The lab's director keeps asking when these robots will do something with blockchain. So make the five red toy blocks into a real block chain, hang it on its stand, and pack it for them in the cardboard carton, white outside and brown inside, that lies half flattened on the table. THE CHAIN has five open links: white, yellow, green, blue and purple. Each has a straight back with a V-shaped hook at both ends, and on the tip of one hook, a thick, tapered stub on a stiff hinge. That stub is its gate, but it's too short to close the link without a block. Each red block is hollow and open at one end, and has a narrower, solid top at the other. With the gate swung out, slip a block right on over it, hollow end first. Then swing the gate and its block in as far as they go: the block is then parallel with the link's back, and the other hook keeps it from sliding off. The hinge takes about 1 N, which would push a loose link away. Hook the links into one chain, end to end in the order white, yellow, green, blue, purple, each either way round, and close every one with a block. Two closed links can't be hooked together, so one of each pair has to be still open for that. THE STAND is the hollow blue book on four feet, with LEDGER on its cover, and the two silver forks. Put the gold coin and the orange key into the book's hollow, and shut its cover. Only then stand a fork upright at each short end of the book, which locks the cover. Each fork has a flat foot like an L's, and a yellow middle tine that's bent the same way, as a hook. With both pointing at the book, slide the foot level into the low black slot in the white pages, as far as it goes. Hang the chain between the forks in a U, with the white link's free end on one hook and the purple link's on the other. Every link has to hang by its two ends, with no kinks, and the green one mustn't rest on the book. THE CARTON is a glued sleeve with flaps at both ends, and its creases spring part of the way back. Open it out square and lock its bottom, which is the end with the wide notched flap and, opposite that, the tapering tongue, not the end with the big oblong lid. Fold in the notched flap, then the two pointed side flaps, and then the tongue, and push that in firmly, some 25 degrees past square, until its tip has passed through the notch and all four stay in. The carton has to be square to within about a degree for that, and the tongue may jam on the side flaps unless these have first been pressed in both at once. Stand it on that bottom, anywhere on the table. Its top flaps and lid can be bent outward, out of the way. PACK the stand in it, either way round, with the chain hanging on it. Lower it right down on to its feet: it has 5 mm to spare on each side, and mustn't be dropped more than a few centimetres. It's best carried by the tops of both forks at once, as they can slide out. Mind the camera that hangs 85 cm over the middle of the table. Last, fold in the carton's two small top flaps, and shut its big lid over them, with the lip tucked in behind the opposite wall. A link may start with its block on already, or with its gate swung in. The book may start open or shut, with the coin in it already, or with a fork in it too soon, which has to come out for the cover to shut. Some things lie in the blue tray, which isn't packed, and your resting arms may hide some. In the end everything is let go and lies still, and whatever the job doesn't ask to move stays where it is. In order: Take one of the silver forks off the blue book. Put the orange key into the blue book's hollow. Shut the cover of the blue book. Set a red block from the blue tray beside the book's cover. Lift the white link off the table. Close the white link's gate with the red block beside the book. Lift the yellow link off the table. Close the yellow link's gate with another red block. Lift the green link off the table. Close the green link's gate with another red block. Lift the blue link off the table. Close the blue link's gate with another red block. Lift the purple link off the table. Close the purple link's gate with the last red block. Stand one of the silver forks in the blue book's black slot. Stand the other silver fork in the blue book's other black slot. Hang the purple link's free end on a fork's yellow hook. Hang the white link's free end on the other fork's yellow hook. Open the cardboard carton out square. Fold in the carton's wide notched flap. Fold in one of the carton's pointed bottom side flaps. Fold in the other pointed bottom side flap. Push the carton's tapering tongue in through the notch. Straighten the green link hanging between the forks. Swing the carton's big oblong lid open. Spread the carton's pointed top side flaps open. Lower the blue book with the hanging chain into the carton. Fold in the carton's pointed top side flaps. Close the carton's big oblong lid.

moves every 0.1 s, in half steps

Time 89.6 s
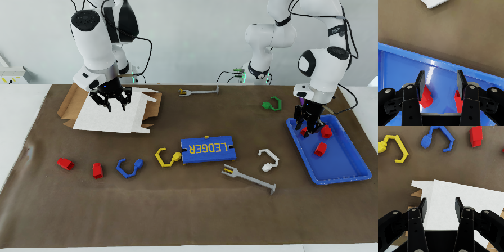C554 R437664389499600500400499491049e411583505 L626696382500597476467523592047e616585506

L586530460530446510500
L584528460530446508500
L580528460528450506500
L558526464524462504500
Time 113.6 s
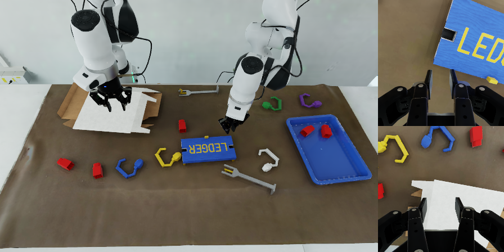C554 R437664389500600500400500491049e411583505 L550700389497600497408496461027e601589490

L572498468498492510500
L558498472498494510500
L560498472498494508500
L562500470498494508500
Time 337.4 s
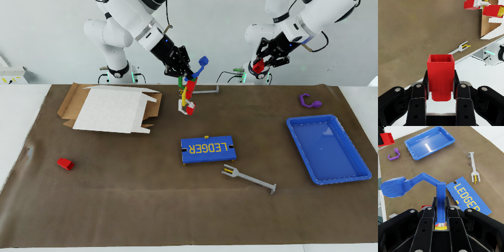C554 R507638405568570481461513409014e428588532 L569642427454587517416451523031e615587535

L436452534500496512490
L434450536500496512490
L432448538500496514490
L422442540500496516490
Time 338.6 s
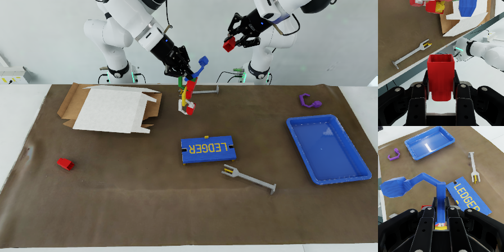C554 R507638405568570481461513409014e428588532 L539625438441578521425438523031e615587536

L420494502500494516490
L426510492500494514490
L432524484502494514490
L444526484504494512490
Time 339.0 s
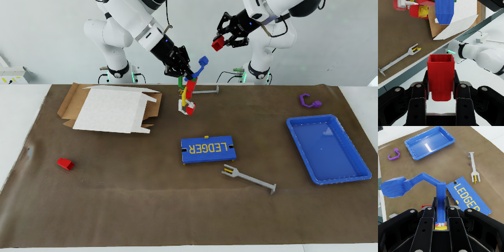C554 R507638405568570481461513409014e428588532 L529626438438575521428434523031e615587534

L454526484502494512490
L462522486502496510490
L468518488500496510490
L472516490498496510490
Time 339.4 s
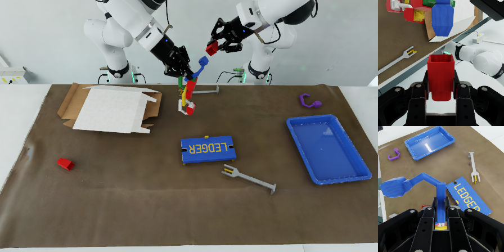C554 R507638405568570481461513409014e428588532 L524629436436573523430432521031e614586531

L476514490498496510490
L478514492496496508490
L478514492496498508490
L478514492496498508490
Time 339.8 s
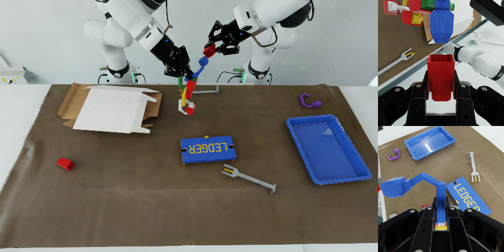C554 R507638405568570481461513409014e428588532 L522631435435572523431431520031e613586530

L482510492496498508490
L486508494496498508490
L490506494496496508490
L492504496496496508490
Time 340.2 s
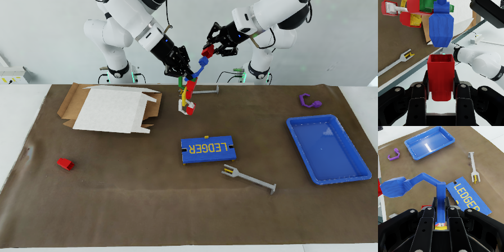C554 R507638405568570481461513409014e428588532 L520632435434572523431431520031e613586529

L492502496496496506490
L494502498496498506490
L494502498496498506490
L494502498496498506490
L494502498496498506490
L494502498496498506490
L494502498496496506490
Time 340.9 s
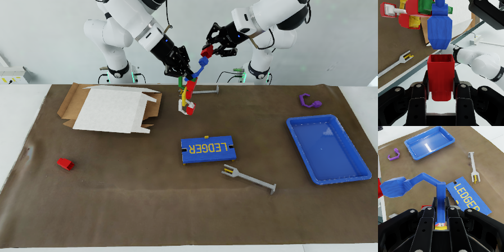C554 R507638405568570481461513409014e428588532 L519632434434571522432430521031e613586529

hold
hold
L506496504
L508494504
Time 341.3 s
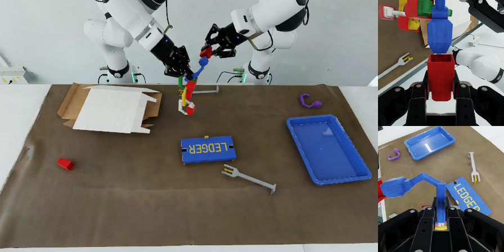C554 R507638405568570481461513409014e428588532 L519633434433571521432429521031e613586529

L508494504
L506496506
L506496506
L504496506
L506496506
L506496506
L506496506
L506496506
L506496506
L506496506
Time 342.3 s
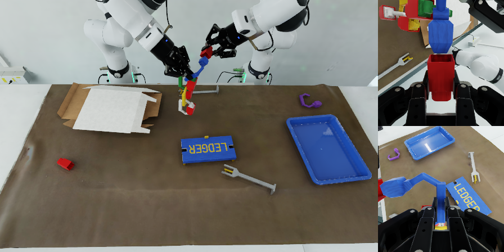C554 R507638405568570481461513409014e428588532 L519633434432570521433429520031e614586529

L504496506
L504496506
L502498504
hold
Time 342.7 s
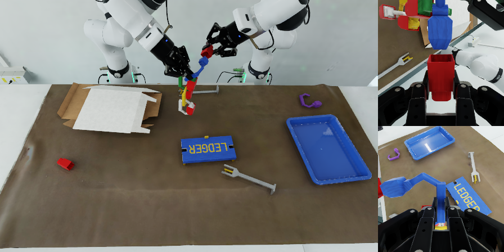C554 R507638405568570481461513409014e428588532 L520632434432570521433429521031e614586530

hold
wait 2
L496502494498504500490
L494506490494506500490
L494506488494506500490
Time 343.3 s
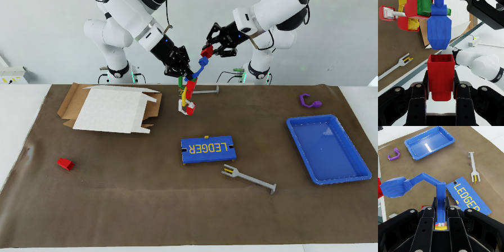C554 R507638405568570481461513409014e428588532 L520632434432570520433429523031e614586530

L494508484496504498490
L492508480
L492508480
L492508476
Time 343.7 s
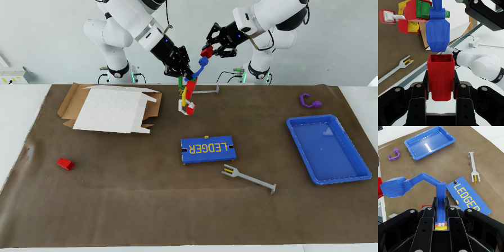C554 R507638405568570481461513409014e428588532 L519632433432570519434429524031e614586530

L490508472
L490508472
L490508474
L490506476
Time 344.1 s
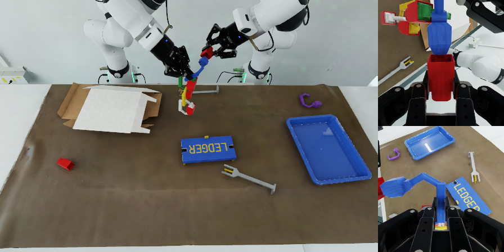C554 R507638405568570481461513409014e428588532 L519633433432570519434429524031e614586530

L490504478
L490504478
L492504480
L494504486
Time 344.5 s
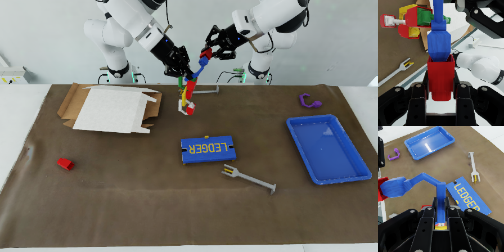C554 R507638405568570481461513409014e428588532 L518633430432570519434429524031e613585527

L498504492
hold
L504500506
L504500510
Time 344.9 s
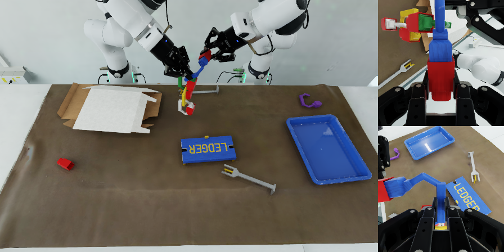C554 R507638405568570480460513409014e428588532 L517633428432570520434429524031e613585525

L506500512
L504500512
L504500512
L504500512
L504500512
L504500512
L504500512
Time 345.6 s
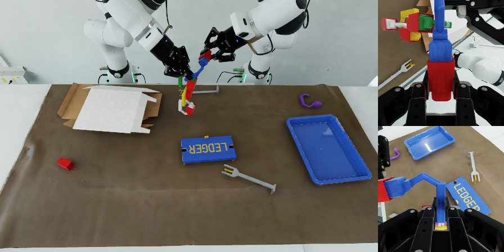C554 R507638405568570481461513409014e428588532 L518633429432571520433430525031e613585525

L504498510
L504498508
L504498506
L504498504
L504498504
L504498504
L504498504
L504498504
L504498502
L504500502
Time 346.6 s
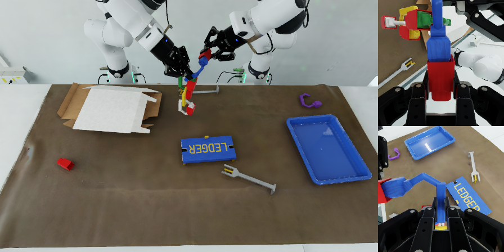C554 R507638405568570481461513409014e428588532 L518633430433571521433430525031e613585525

L504500502
L504500502
L504500502
L504500502
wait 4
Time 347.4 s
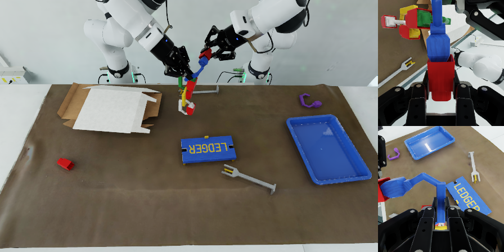C554 R507638405568570481461513409014e428588532 L518633430433571520433430525031e613585526

L502504496
L502504494
L500502492
L498502488
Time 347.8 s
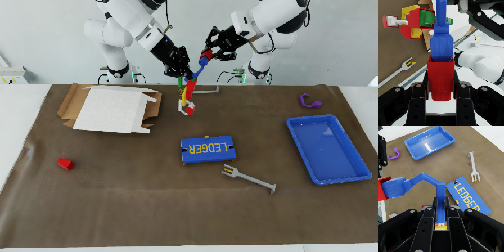C554 R507638405568570481461513409014e428588532 L519633430433572520433430524031e613585526

L494500484
L492500480
L488500474
L484500466
L482500460
L480500454
L480500450
L478500448
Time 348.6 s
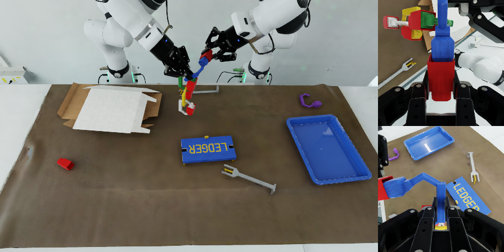C554 R507638405568570480460513409014e428588532 L518633429433571520433430524031e612585525

L478500444
L480502444
L482502446
L484502452
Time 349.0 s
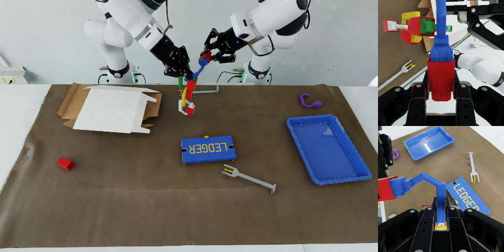C554 R507638405568570480460513409014e428588532 L517633426433571520433430524031e612585522

L486502458
L488502462
L488502464
L490502468
